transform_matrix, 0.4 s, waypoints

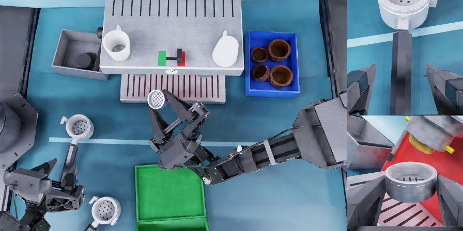R 56 43 111, 78 62 10, 50 -71 50, 43. L -91 271 54, 80 -16 -58, -19 -98 0, 46. Camera -173 -2 801, 27 1 -96, 2 -100 -1
right matrix: -0.378 0.497 0.781 0.056 0.341 -0.710 0.616 0.043 0.861 0.499 0.099 0.111; gripper: 0.043
left matrix: 0.570 -0.193 0.799 -0.091 -0.109 -0.981 -0.159 0.271 0.815 0.004 -0.580 0.054; gripper: 0.046

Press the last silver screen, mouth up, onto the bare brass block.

right matrix: -0.144 0.608 0.781 0.089 -0.031 -0.791 0.610 0.056 0.989 0.063 0.133 0.092; gripper: 0.000
left matrix: 0.570 -0.187 0.800 -0.091 -0.103 -0.982 -0.157 0.271 0.815 0.007 -0.580 0.054; gripper: 0.045
